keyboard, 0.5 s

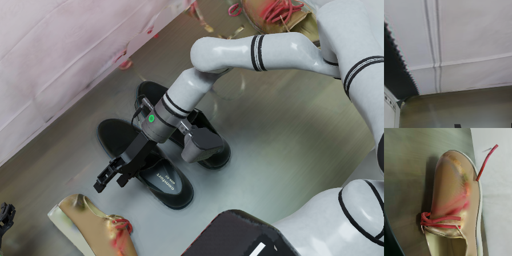R -157 883 157, -61 56 -56, -49 -82 -29, 62. L -373 841 77, -36 81 47, 79 -1 62, 66. Camera 1024, 0 96 29, 100 0 0

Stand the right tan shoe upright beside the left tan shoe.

R> a8 f8 s6 k1 e1
